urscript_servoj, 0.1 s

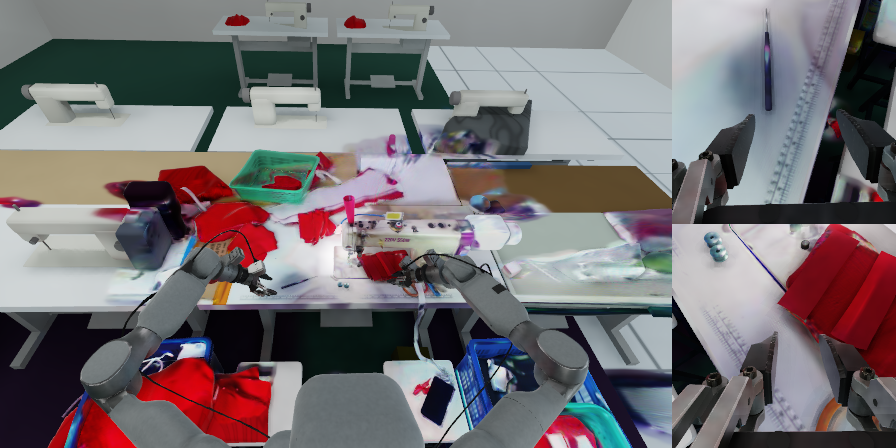R joints 28 35 -74 72 67 -24 -39, 656 -218 62, 40 53 -74, 80 -60 0, 34. L joints -21 -36 58 -70 -45 23 60, 614 225 76, 23 -57 -79, -93 -37 0, 60. Camera -61 33 1108, 69 -3 -72, -2 -100 2
servoj([0.4924, 0.6153, -1.2918, 1.2601, 1.1708, -0.4239, -0.6720]) # right
rq_move(169) # right
servoj([-0.3695, -0.6296, 1.0177, -1.2159, -0.7939, 0.4027, 1.0541]) # left
rq_move(103) # left

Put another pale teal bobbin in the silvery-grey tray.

servoj([0.4517, 0.7181, -1.2260, 1.2288, 1.0976, -0.4220, -0.7410]) # right
rq_move(102) # left
